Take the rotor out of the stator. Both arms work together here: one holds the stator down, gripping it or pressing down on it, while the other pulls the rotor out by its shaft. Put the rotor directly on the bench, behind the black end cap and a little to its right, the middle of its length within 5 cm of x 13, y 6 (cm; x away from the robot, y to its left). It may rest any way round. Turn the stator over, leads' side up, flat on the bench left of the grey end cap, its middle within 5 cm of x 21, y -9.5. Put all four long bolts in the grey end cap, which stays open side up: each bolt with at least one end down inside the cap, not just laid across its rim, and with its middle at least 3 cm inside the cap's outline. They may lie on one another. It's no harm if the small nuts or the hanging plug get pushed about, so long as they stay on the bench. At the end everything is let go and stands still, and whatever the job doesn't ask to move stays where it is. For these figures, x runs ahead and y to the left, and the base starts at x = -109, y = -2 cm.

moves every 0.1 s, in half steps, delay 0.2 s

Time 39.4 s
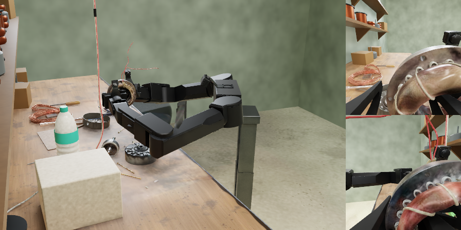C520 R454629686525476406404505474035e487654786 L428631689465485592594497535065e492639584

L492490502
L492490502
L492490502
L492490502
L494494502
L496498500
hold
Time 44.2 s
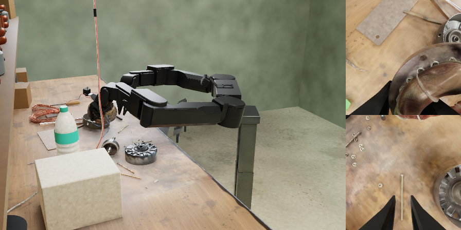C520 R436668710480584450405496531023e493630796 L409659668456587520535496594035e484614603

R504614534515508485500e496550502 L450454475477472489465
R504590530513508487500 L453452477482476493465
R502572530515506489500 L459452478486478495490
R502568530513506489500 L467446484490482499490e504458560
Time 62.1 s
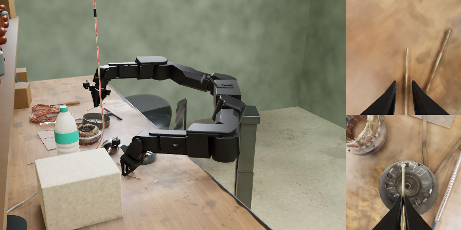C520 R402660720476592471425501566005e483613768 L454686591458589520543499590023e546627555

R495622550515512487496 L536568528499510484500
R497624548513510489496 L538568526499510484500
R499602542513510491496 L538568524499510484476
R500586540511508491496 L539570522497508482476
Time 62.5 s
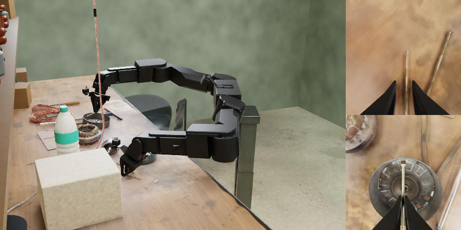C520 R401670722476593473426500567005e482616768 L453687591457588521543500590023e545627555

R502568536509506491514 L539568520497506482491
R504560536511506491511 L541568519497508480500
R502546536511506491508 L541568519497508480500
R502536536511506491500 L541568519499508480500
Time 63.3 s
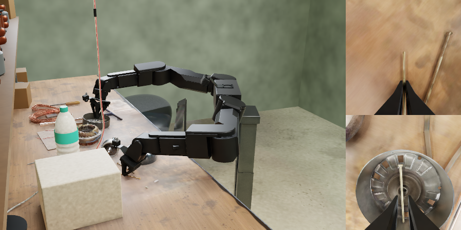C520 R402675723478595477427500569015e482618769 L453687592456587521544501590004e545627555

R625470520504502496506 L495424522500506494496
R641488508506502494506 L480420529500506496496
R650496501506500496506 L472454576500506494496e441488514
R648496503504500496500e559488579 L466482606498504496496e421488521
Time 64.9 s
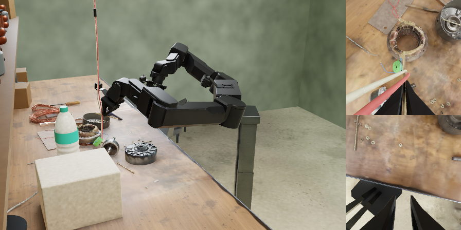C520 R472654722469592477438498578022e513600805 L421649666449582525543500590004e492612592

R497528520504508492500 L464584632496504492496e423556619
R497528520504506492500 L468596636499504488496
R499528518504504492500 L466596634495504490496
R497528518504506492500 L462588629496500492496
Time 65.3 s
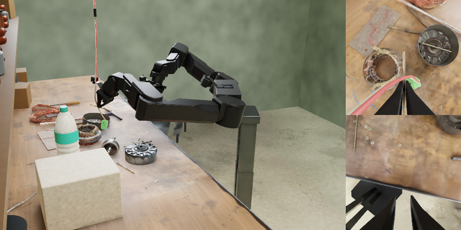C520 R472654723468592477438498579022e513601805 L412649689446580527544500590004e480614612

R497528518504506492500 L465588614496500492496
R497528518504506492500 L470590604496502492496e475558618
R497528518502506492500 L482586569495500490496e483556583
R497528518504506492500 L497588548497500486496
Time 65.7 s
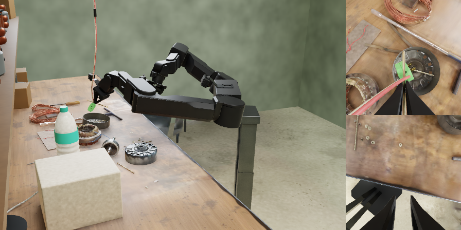C520 R472654723469592477438498578022e513601805 L402652713443578527544501590004e473616636

R497528520504506492500 L508580526493504488496
R497528518502506492500 L517580519493506488496
R497528518504506492500 L523578517493506488496
R497528520504506492500 L527578518493508488496
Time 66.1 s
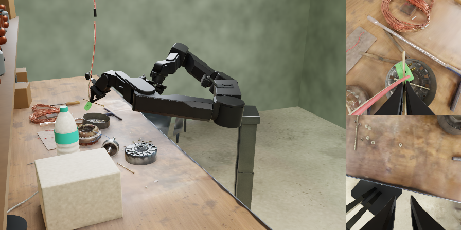C520 R472654723469592477438498578022e513601805 L397653719442577526541500591004e472618647

R497528518502506492500 L525578519493508490496
R497528518504506492500 L527578520493508488496
R497528520504506492500 L527580518493508488496
R497528518504506492500 L527578520493508488496
R497528518504506492500 L527578520493508488496
R497528518504506492500 L525578521493508490496
R497528518504506492500 L527578520493508488496
R497528518502506492500 L527580520493508488496
R497522516502506494500 L527578520493508488496
R497516512502504496500 L527580520493510488496
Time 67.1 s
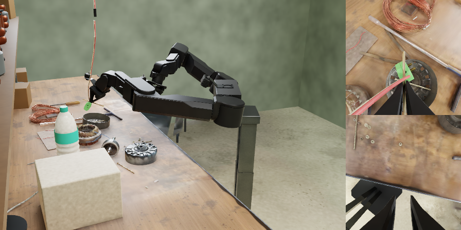C520 R472655723469592477438499578022e513601805 L397653719442577526540500592004e472618647

R498512508 L527578520493508490496
R499512510 L527578518493508488496
R497512510 L527580520493510488496
R496512508 L525578519493508488496
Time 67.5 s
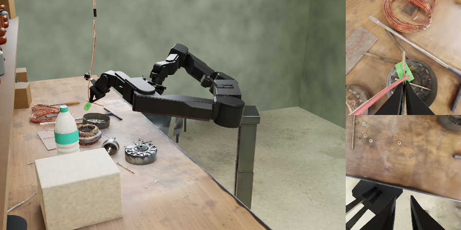C520 R472655723470593477439499579022e513602806 L397653719442577526540500592004e472618647

R497512510 L527580518493508488496
R497512510 L527578520493508488496
R497512510 L527578518493508488496
R497512510 L525578519493508490496
R497512510 L527578518493508488496
R496510508 L527580518493508488496
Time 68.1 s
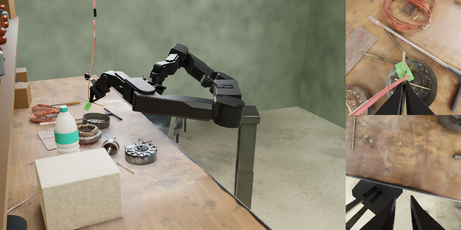C520 R472656724470593478439499579022e513602806 L397653719442577526540500591004e472618647

R498508504 L525578519493508490496
R498504502 L527580518493508488496
L527580518493508488496
L527580518493508488496
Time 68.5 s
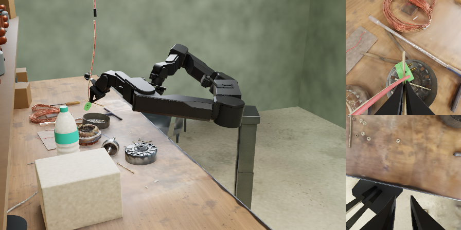C520 R472657724471593478439499579022e512602806 L397653719442577526540500592004e472618646

L530576506493508488496
L534572494493508488496
L542566469493510488496
L545558447493510490496
L548550437493510490496
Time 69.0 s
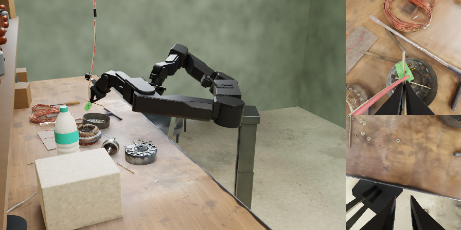C520 R472657724471593478439499579022e512602806 L398653717442577526541500591004e473618643

L553546441493510490496
L553542447496510492496
L553534445496510492496e509528423
L553530443494508492496e514528425
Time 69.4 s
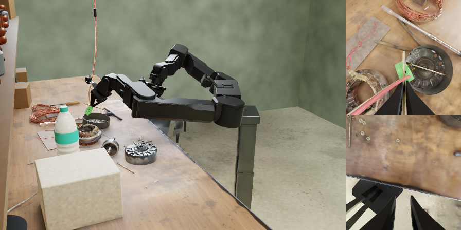C520 R472657724471593479439499579022e512602806 L403653701443578526541500591004e474619626

L553536445496508494496
L561548450494510492496
L569548452493508490496
L578548461496508492496
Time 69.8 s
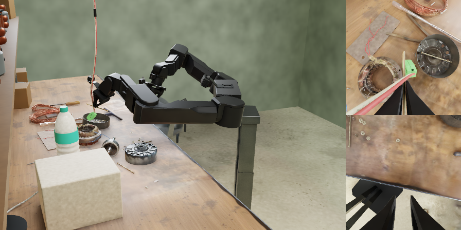C520 R472657724471593479439499579022e512602806 L409649687444578526541500591004e478619612

L584544467496510494496
L593548474494512492496
L599550478494510492496
L605550482494510492496
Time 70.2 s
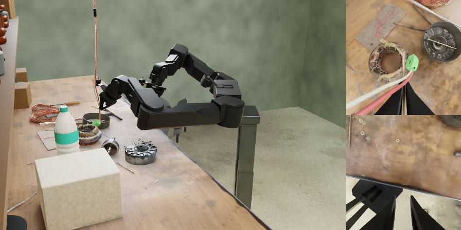C520 R472657724471593479439499579022e512602806 L420649677443578525540499592004e484620599

L609550483494512492496
L607552484494512492496
L605552484494512492496
L593550486494512492496
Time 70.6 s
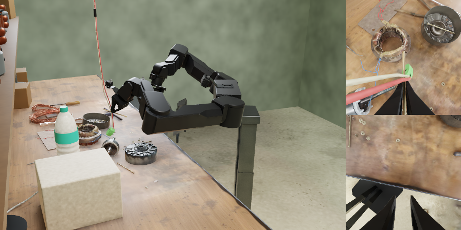C520 R472657724471593479439499579022e512602806 L435650671443578525540499592004e490621591

L581546489493510490496
L562546494493510490496
L548544501494510492496
L536544502495506490496
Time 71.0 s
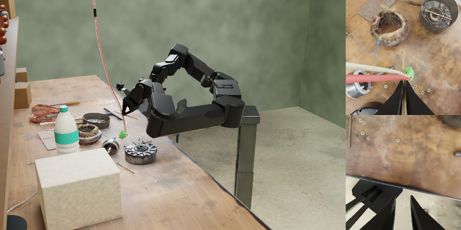C520 R472657724471593479439499579022e512602806 L445651668443578526541500591004e493621586

L530544504495508490496
L526542504493508490496
L524544501493506490496
L524544503494506492496
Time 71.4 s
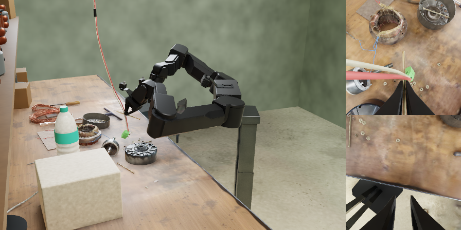C520 R472657724471593479439499579022e512602806 L447651667443578526542499591004e494621585

L524546503496506492496
L526546502493508490496
L524548501493506490496
L524546501493506490496
L524546503493506490496
L524546503495506490496
L524546503495506490496
L524546501493506490496
L524546503493506490496
L524546503493506490496
L524546503493506490496
L524546503493506490496
L524546503495506490496
L524544503495506490496
L524546503493506490496
L524546503493506490496
L524546503493506490496
L524546503493506490496
L524544503495506490496
L518538503496506492496
L516536501496504492496
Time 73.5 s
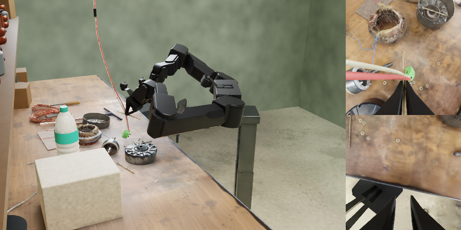C520 R472657724471593479439499579022e512602806 L448651668444578527542500591004e494621585

L516536499496504492496
L506536502496504492496
L496534502496504492496
L474534506498502492496
L454534505498500492496
L446538507497500490496
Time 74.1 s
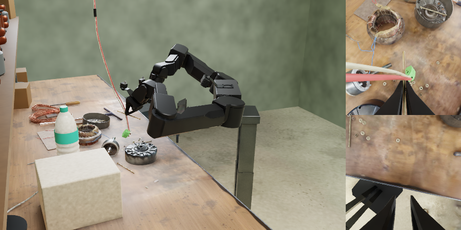C520 R472657724471593479439499579022e512602806 L447651668444578527544501590004e494621585

L446542509497500488496
L450544499497498488496
L453544487497498490496
R499502490 L460548470495500490496
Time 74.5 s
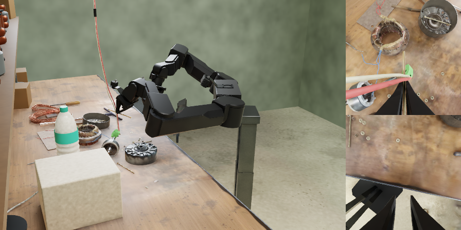C520 R472657724471593479439499579022e512602806 L434649669444578527544500590004e492621587

R497504480 L465550458495498490496
R490512438500502500500 L471548444497496490496
R486518397498502502500 L474548435497496490496
R483522365498498500500e392514377 L480550433497498490496
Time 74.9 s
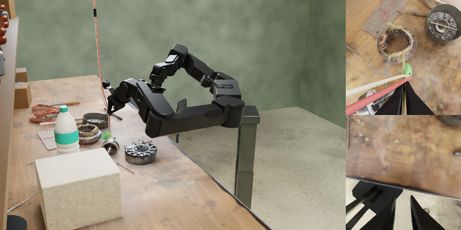C520 R470659723469593480444499583022e507603800 L426649664444578528546501589004e493622586

R477518359498502500500e399526366 L484550435497498490496
R472518354496502502500 L479550431497496488496
R470516354494502504500 L476548435497498488496
R471518364494506502500 L476548433499498490496
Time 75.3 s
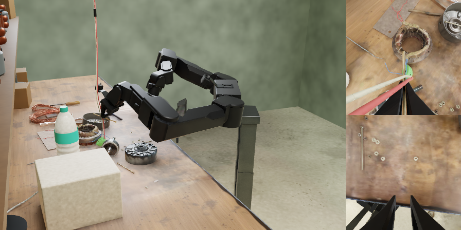C520 R468665697469593481445498583022e491606778 L421650652444578527546502589004e497623581

R472522372496508500500 L477550429499496490496
R475530397496504502500 L491550422499496488496
R479538423e477548425 L505548424499498490496
R488554465e479556461 L521546420499498490496
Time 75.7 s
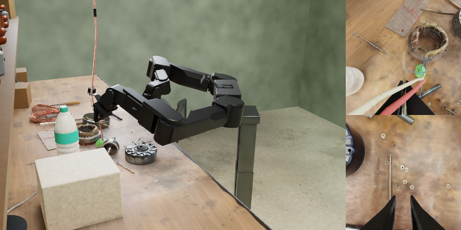C520 R463670672466592479446499584022e482612755 L416650640444579527546502589004e503624576

R495564486500506496500 L533550422499498490496
R500550494 L550548433497498490496
R501536490 L568548443497500488496
R499518492 L590546462497504490496e573530455
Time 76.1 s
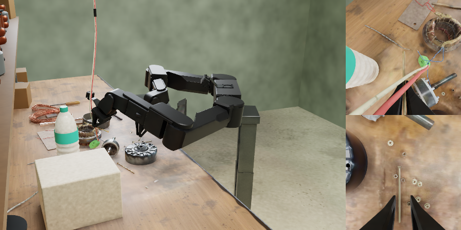C520 R462681669466592480448500586022e478620748 L420650623443578526543501590004e513626568

R500510494 L600546467497504492496e581528455
R497502492 L602548473497506490496
R497500492 L599544476495506490496
R499500492 L577542489495506492496
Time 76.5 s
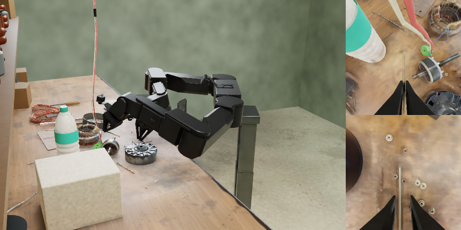C520 R462683668466592480448500586022e478623748 L433650614443578526542500591004e525628561

R500500494 L564540498497506490496
R499500492 L540540505497506490496
R499500492 L525540508497506490496
R499500492 L517540511497506490496
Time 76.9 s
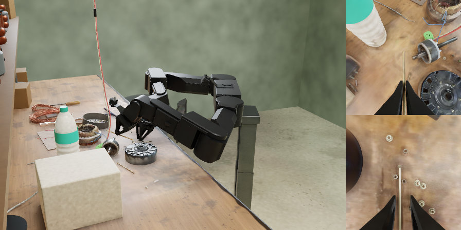C520 R462683668466592480448500586022e478623748 L446651609443578526542501591004e538629556

R499500492 L515540511497504490496
R499500492 L515540511497504490496
R500500496 L515540511497504490496
L515540509497504490496
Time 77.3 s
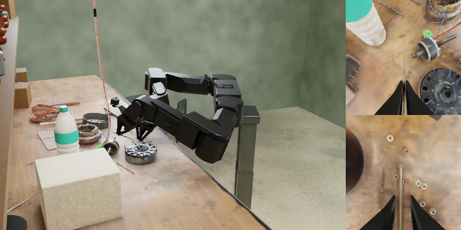C520 R462683668466592480448500585022e478623747 L446651609443578526543501590004e539629556

L515540509497504490496
L515540509497504490496
L515540509497504488496
L515540509497504488496
L513538509497504490496
L513538509497504490496
L513538509497504490496
L513538509497504490496
L513538509497504490496
L511528509499502492496
L506516506
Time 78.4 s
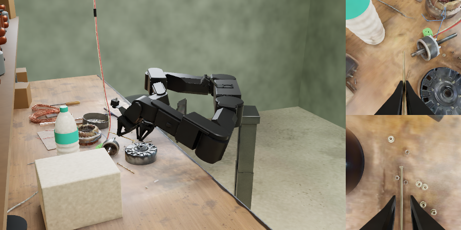C520 R462683668466592480448500586022e478623747 L447653610445580526544501590004e539630556

L504510502
L504510502
L504510502
L504510502
L504510502
L504510502
L502506500
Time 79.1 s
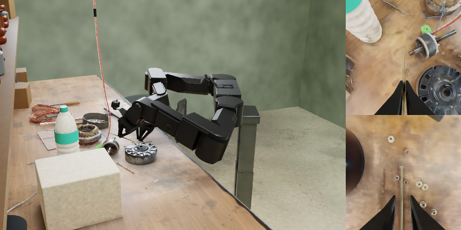C520 R462683668466592480448500586022e478623747 L447654610446580526544500590004e538630556

L502504500
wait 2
R502504500 L498502500
R502508500 L496502502
R506516500 L496502502
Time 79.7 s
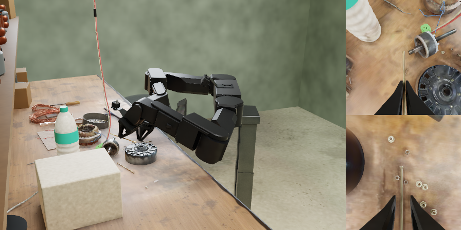C520 R462684668466592480449500586022e478623747 L448655611447580526544500590004e539630556

R510522499 L496502502
R510520499
R510518499
R506512500
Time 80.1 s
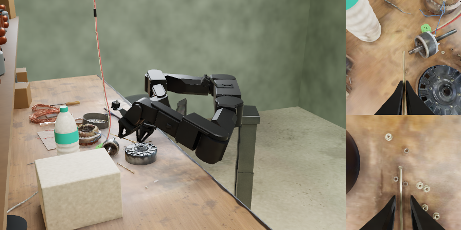C520 R462687668466592480449500586022e477625746 L448655611447580526544500590004e538630556

R508514499
R508518501498498500478
R510520501500498498478
R510520505502500496491
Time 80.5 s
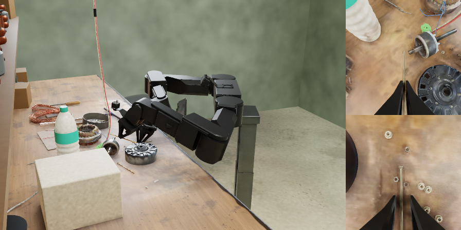C520 R461688667463591478449500586010e477627746 L448655611447581526544500590004e538630556

R511520507502498496495
R512520505502498494495
R511518507504500494495
R507492512504500494495
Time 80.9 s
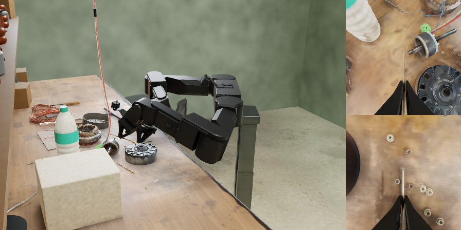C520 R461688667463590478449500586006e477627747 L448655611447581527544500590004e538630556

R501464516504498494495
R461444547
R419430575502502498495
R381426608502514500495
R380428606502512500495
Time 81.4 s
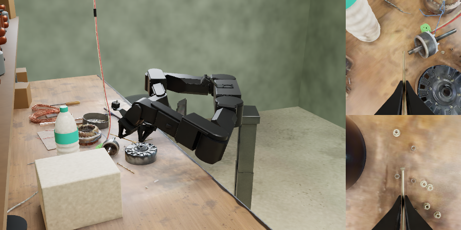C520 R461684669470593478443501582006e478623750 L448655611447581526544500590004e538630556

R390440601502508498495
R386440601502510500495e522478561
R382446608504512498495e519486549
R382450606500510498495
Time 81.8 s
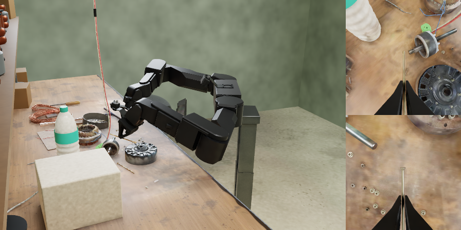C520 R438673689473595482444500583006e482615765 L448655611447581526544500590004e538630556

R378452608500510500495
R379454614502512500495
R385460609502514500495
R396464599500514500495
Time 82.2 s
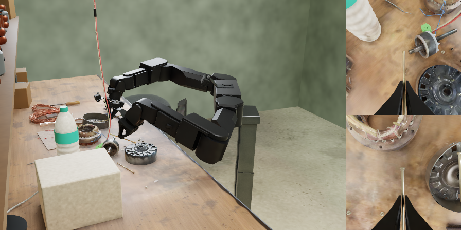C520 R420669704478596483443501582006e484615770 L448655611447581526544500590004e538630556

R424474571500510500495
R449480543500508502495
R475484520
R491488511e501486490
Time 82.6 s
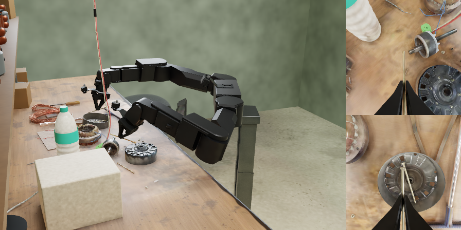C520 R403664721477596485447501585006e483615767 L448655611447581526544500590004e538630556

R498492502e504486494
R500490502
R500482498
R500482498
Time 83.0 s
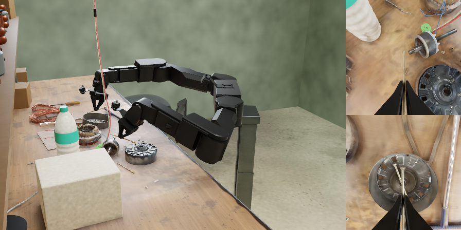C520 R401666723478597487449500586006e482614765 L448655611447581526544500590004e538630556

R500482498
R500482498
R500482498
R500482498
R500484498
R500488498
R502494498
hold
